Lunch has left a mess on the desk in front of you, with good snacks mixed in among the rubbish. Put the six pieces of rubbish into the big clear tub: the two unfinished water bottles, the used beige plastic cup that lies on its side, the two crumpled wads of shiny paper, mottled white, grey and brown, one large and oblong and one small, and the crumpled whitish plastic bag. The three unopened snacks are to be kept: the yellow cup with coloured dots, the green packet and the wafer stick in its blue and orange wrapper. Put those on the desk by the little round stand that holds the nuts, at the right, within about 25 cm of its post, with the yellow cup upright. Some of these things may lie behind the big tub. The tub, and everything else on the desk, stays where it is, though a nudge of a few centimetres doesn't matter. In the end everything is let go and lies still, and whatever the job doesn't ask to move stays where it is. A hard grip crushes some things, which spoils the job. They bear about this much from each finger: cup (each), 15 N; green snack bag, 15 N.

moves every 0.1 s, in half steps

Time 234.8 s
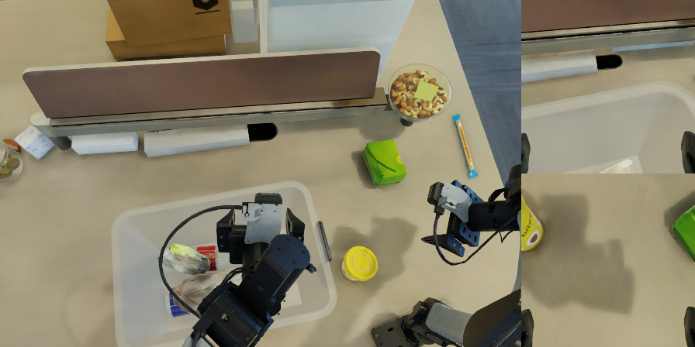C567 R594702308448583519535501594097 L499667303500552586600502498097

R440504449503464499500 L497474490504506495500
R436508443500462500500 L498484495
R443508448498466499500 L498496499
R443508448499466497500 L501504503
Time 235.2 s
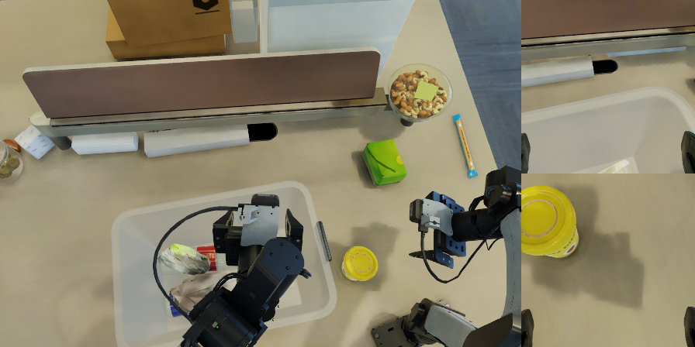C567 R583702300445583509515499599097 L499663301504550587600500495097

R445510449499468497500 L501506503
R449510448496468499500 L501504503
R469508463496480499500 L499504502
R479520471496484499500 L499504502
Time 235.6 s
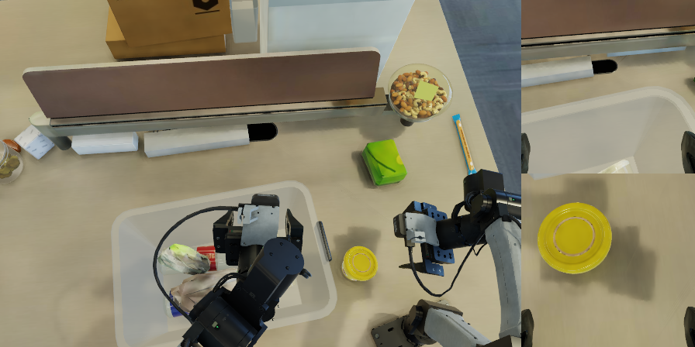C567 R576702294445583501501500600097 L499663302504550587600500495097

R480526473497486497500 L499504502
R481528476499486497500
R484526481501490498500
R487522484499492497500
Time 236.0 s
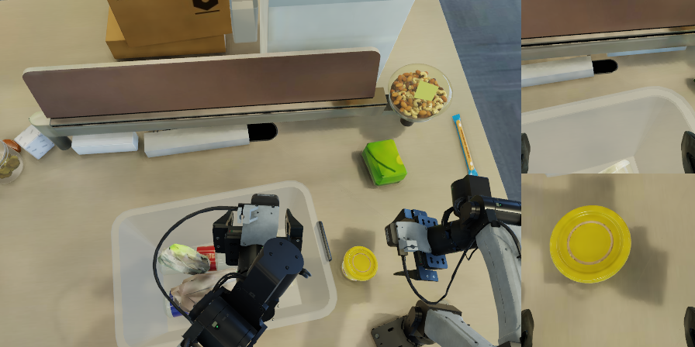C567 R573706291445583497494500600097 L499663302504550587600500495097

R489520485498494499500
R489518485496494499500
R489518485496494499500
R489518485
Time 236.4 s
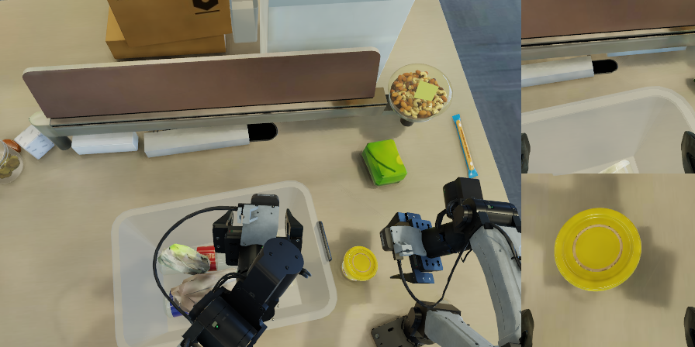C567 R571708290445583495490500600097 L499663302504550587600500495097

R494514489
R495510490
R498506493
R498506493
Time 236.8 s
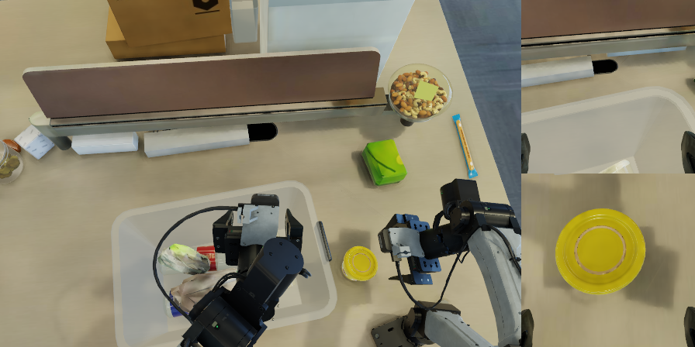C567 R570709289445583494490500599097 L499663302504550587600500495097

R498506493
R498506493
R500506494
R500504496
hold
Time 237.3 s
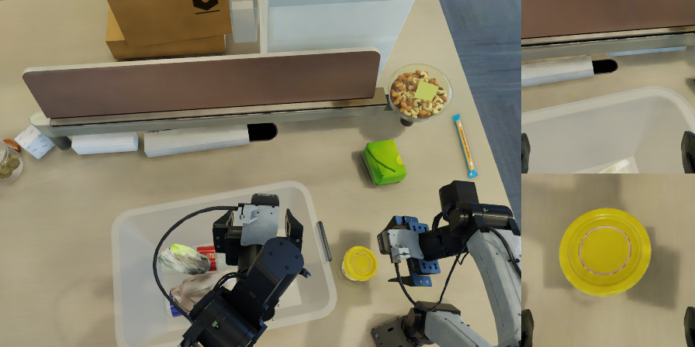C567 R570709288445583493490501599097 L499663302504550587600500495097

hold
hold
hold
R497518492
R493536485496500500500
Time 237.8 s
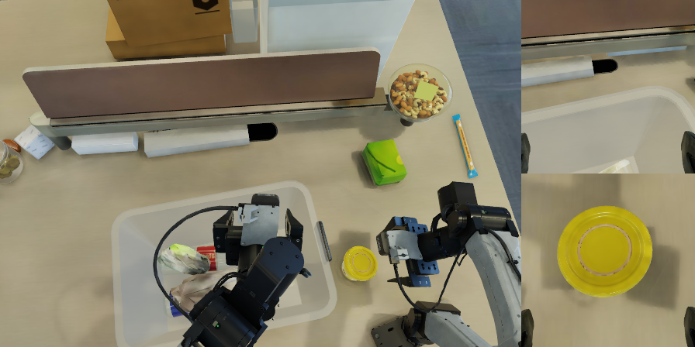C567 R570711288446584494490501599097 L499664302504550587600500495097

R487550482494500500500
R483554487
R471546491
R464534495
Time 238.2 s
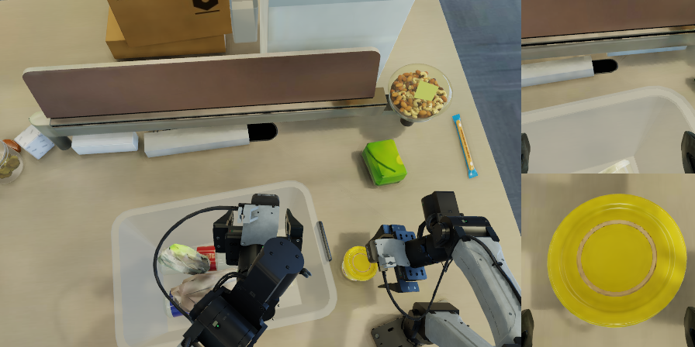C567 R566720287447584493487501599097 L499664302504550587600500495097

R472518496496504500500
R472508496495508502500
R470502499497506501500
R468500499495506502500
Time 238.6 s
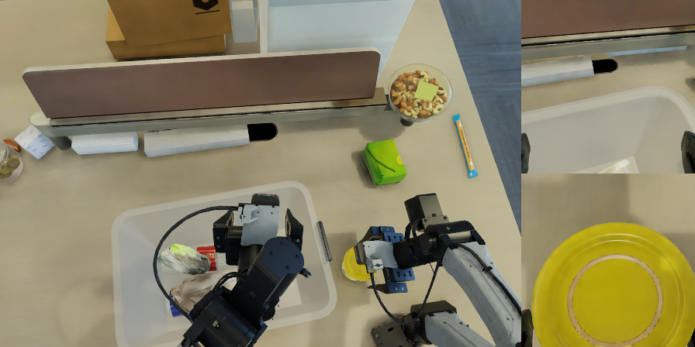C567 R561722286447584493487500599097 L499664302504550587600500495097

R475500499495506502500
R480500497496506500495
R482500497496506500495
R483498500497506501495
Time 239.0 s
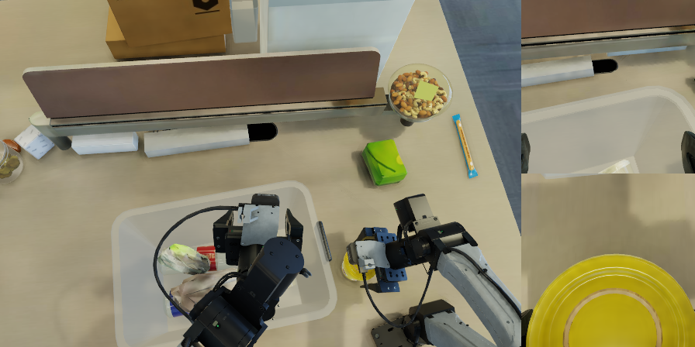C567 R558723286446584493488500599092 L499664302504550587600500495097

R485500501
R485500501
R489500500
R496500500
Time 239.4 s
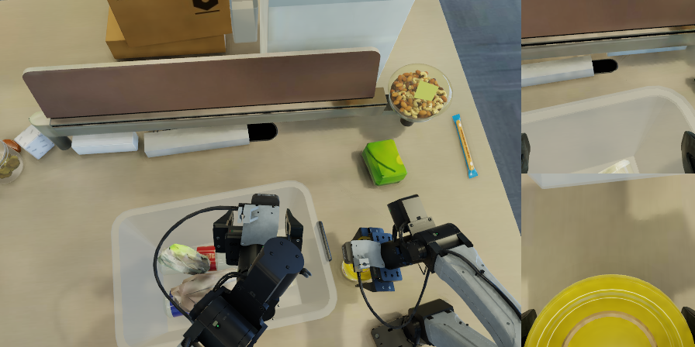C567 R556723287446584494489500599091 L499664302504550587600500495097

hold
hold
R500500500500500500495
R500500500500500500495
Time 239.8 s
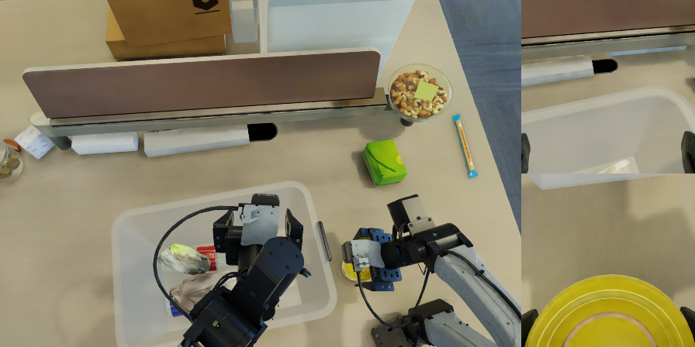C567 R555723286446584494490501599088 L499664302504550587600500495097

R500500500500500500495
R500500500500500500495
R500500500500500500495
R500500500500500500495
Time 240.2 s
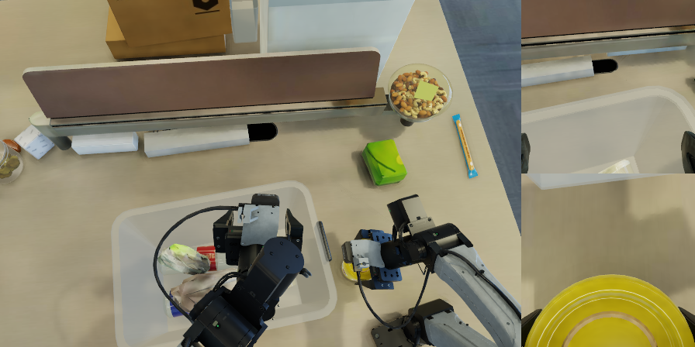C567 R555723286446584494490501600081 L499664302504550587600500495097

R500500500500500500495
R500500500500500500495
R500500500500500500495
R500500500500500500495
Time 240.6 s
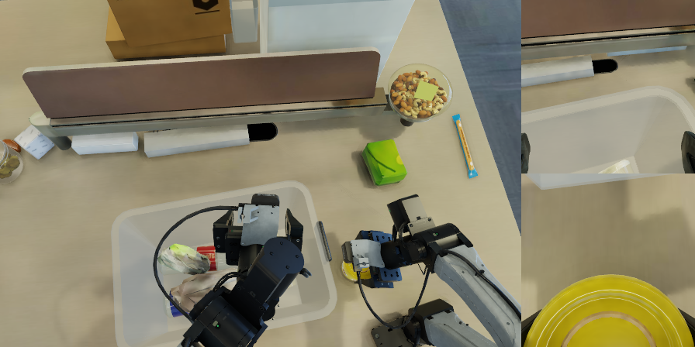C567 R555723287446584494490501600077 L499664302504550587600500495097

R500500500500500500495
R500500500500500500495
R500500500500500500508
hold
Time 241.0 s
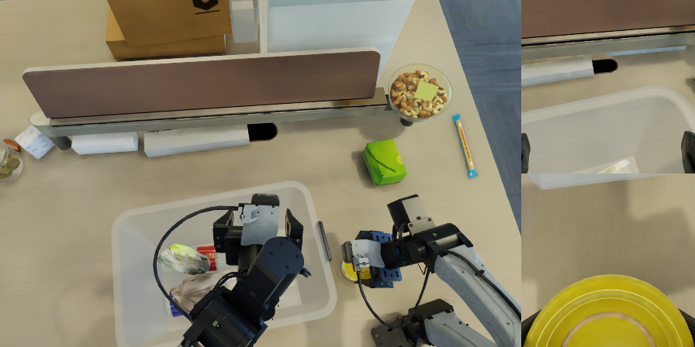C567 R555723287446584494490501600077 L499664302504550587600500495097

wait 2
R505480510506500502500
R509462521510500502500
R529440535510504502500
R548422555510508502500
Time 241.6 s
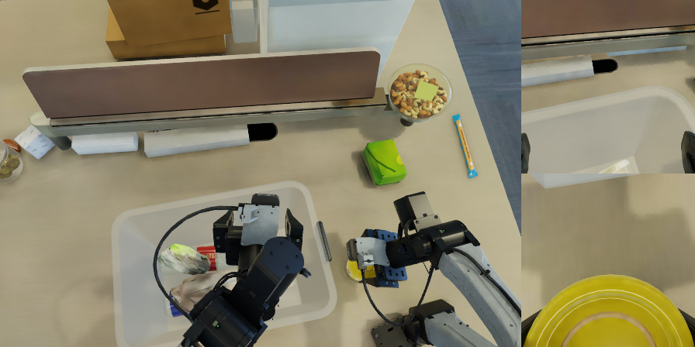C567 R559718287447585494494503600077 L499664302504550587600500495097

R557438569510512502500
R559462576509512504500
R559476570506512502500
R559478570507510503500
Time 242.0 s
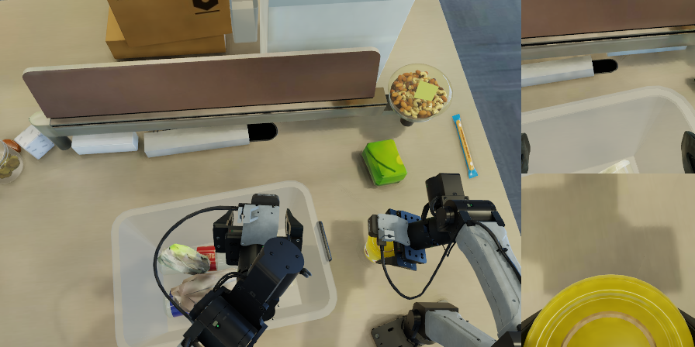C567 R569714297447585500506504600077 L499664302504550587600500495097

R559476574509512504500
R561478577507512503500
R543480555507508503500
R543482555507508503500
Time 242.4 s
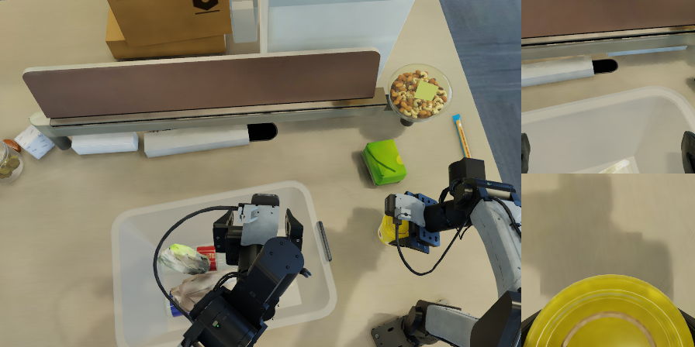C567 R578713307447585505514503599077 L499664302504550587600500495097

R552480561508512501500
R562480573506516502500
R546482554506512502500
R548486555504512501500
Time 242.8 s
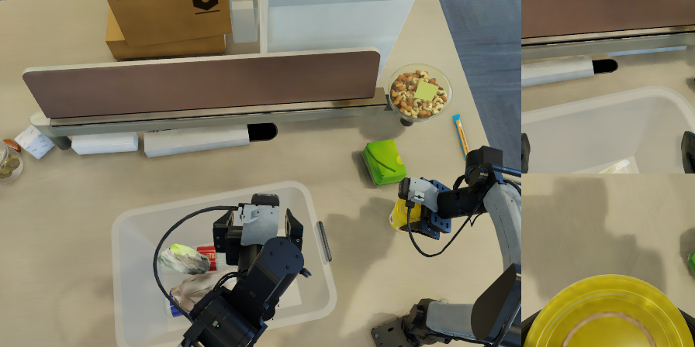C567 R585712315448585510522503597077 L499664302504550587600500496097

R554486561504514501500
R566486573504518501500
R550488553504512501500
R550488553504514500500
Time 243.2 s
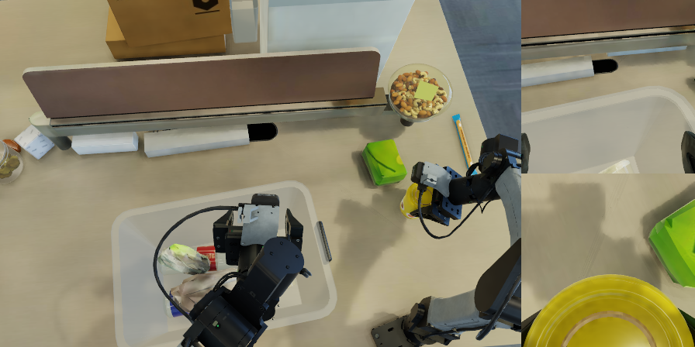C567 R593712324449585514529502596077 L499664302504550587600500496097

R556490560504516500500
R569492571504522501500
R554494555502518501500
R554494555502518501500
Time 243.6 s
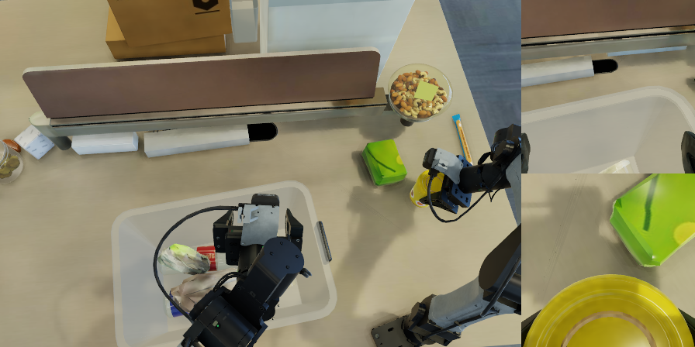C567 R601712331450585517537503593077 L499664302504550587600500496098

R559492563504520501500
R572492575504524501500
R558494556504518501500
R555496557504518501500
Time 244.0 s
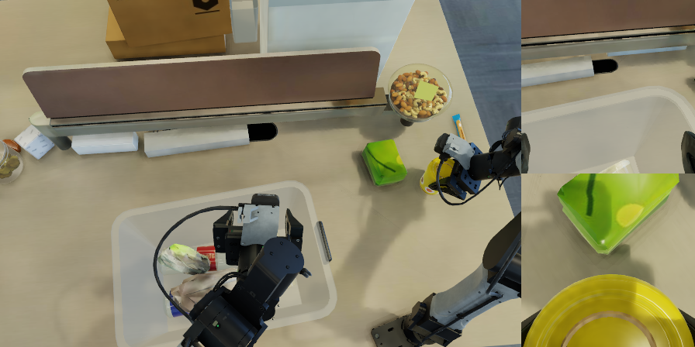C567 R609712340452585522545502589077 L499664302504550587600500496098

R557498563504520501500
R563502569503522503500
R554502555501520503500
R539514538501516503500
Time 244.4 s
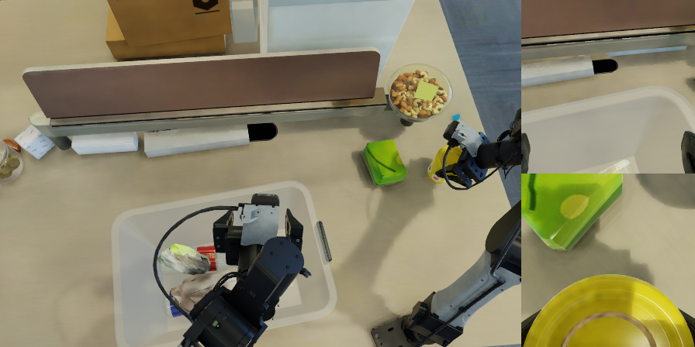C567 R615714348454585525552503586077 L499664302504550587600500496098

R528520528504512501500
R524526522504508501500
R521528512500506504500
R517532506498506506500
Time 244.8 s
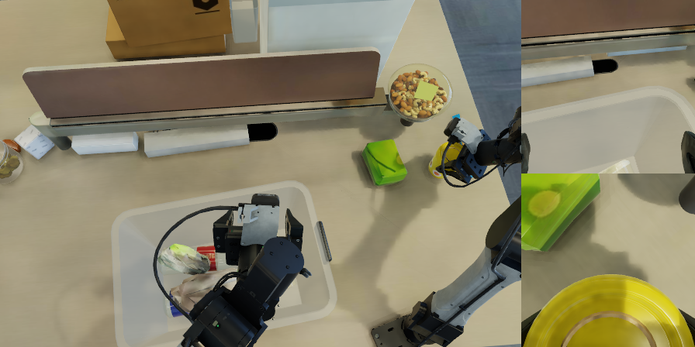C567 R618717352456585529555499584077 L499664302504550587600500496098

R516530504498506506500
R512528502498506506500
R513528501498506506500
R513530501496506505500
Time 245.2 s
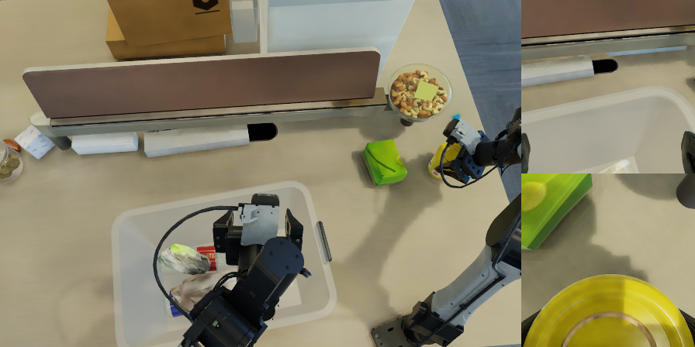C567 R618719353456585530556499583077 L499664302504550587600500496098

R511526500496504505500
R509520499496504505500
R510516497498504506500
R510514497
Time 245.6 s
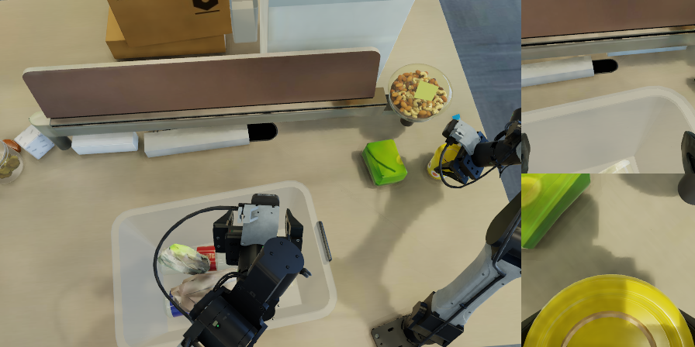C567 R619721353456585530556500583077 L499664302504550587600500496098

R510514497
R510512497
R507510498
R502504501
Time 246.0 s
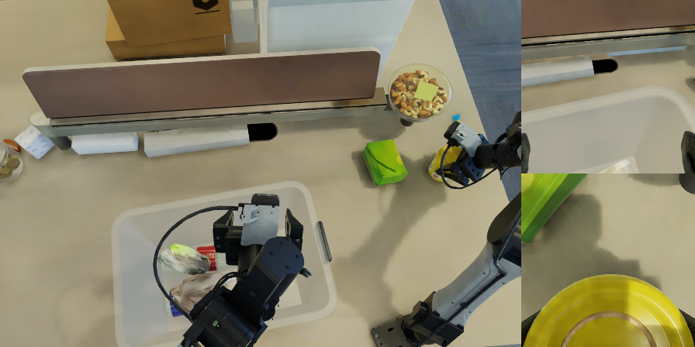C567 R620723353456585530557501582077 L499664302504550587600500496098

hold
hold
hold
R499500502500500500522
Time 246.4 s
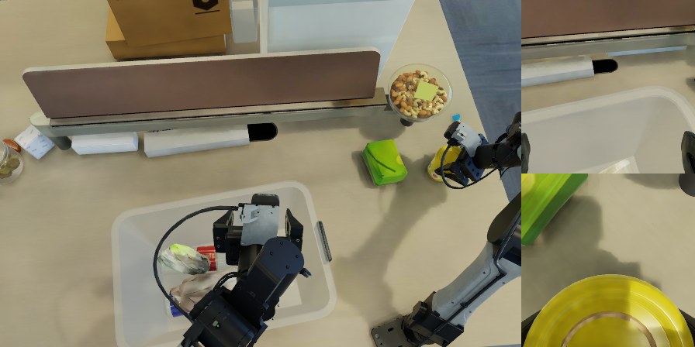C567 R620723353455584530557502582077 L499664302504550587600500496098

R502500501500500500522
R502500501501500498511
hold
hold
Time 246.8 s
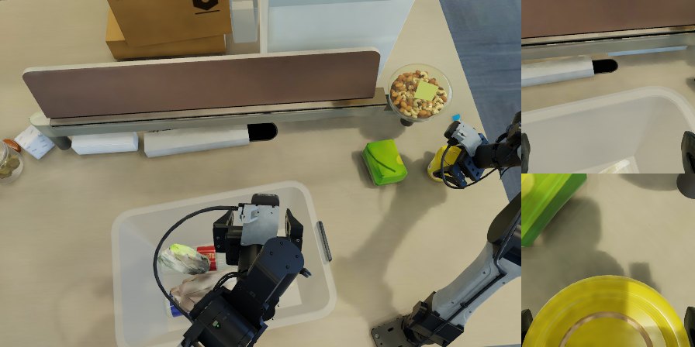C567 R620722353455584531557501582097 L499664302504550587600500496098

hold
R511482500501500496500
R522464500504500495500
R541428499509500493500
R555398497513498488500
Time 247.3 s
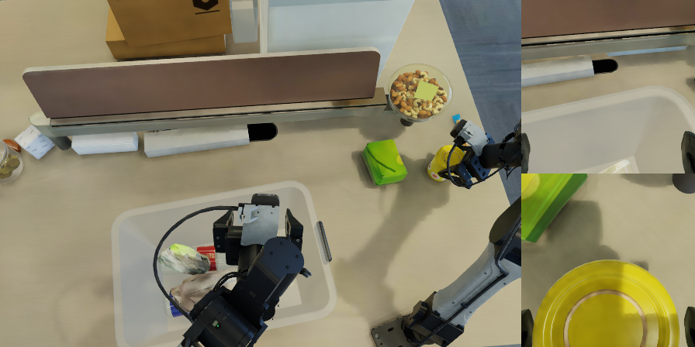C567 R623718352454584530559503581097 L499664302504550587600500496098

R556374477510496491500
R549362457504494495500
R534400472507492494500
R522448498512492490500
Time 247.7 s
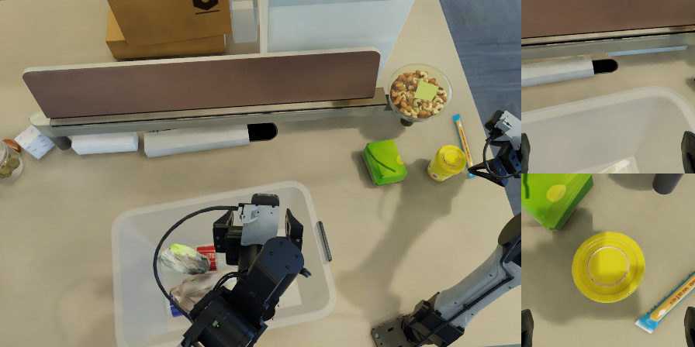C567 R630700346455584530560504580097 L499664302504550587600500496098

R505484504507492494500
R499488502504492495500
R499488502504494495500
R500490504504494495500
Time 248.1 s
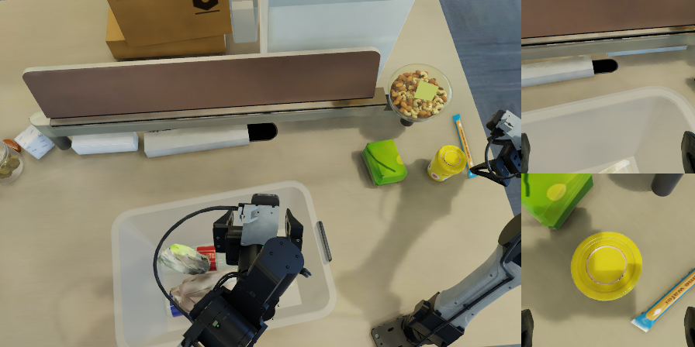C567 R630700346455584530559503581097 L499664302504550587600500496098

R499492504503496497500
R499494502
hold
hold
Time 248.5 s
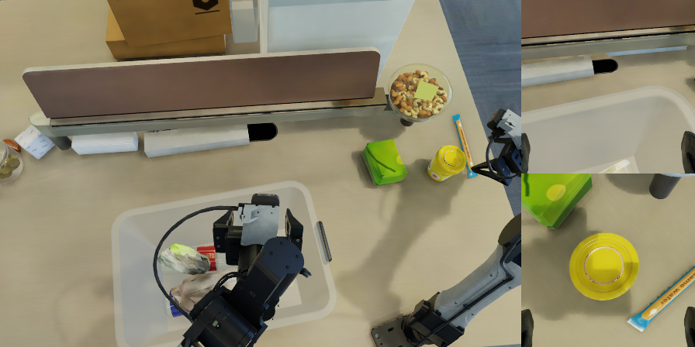C567 R631699346455584531558500582097 L499664302504550587600500496098

hold
hold
hold
hold
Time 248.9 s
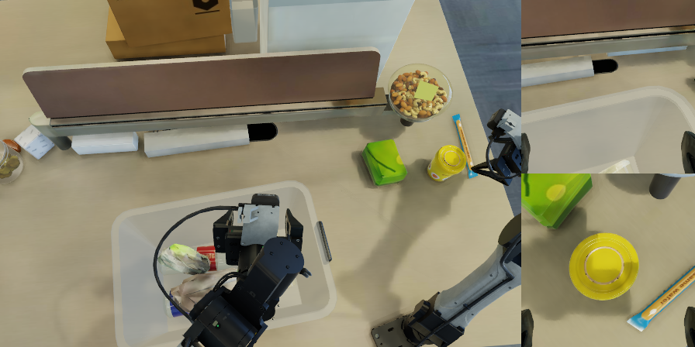C567 R631699346455584531558500582097 L499664302504550587600500496098

hold
hold
hold
hold
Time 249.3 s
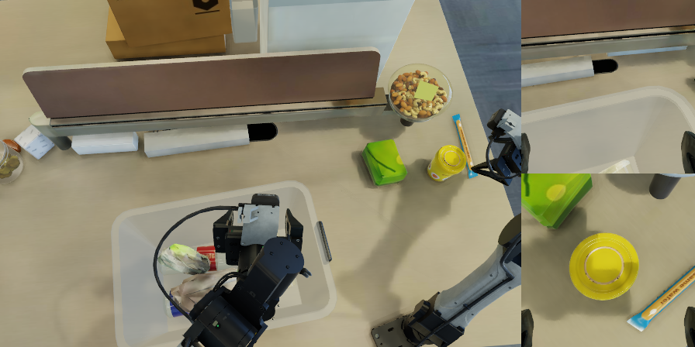C567 R631699346455584531558500582097 L499664302504550587600500496098

hold
hold
hold
hold
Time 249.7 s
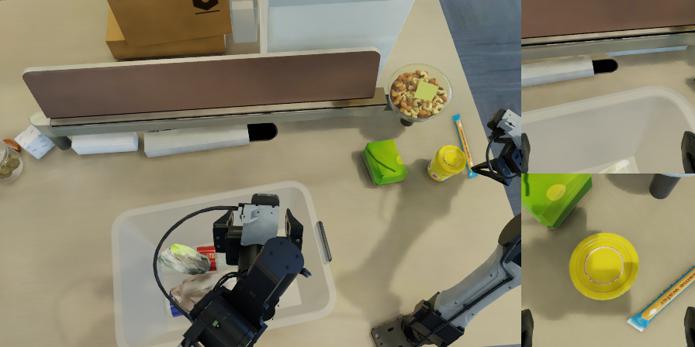C567 R631699346455584531558500582097 L499664302504550587600500496098

done
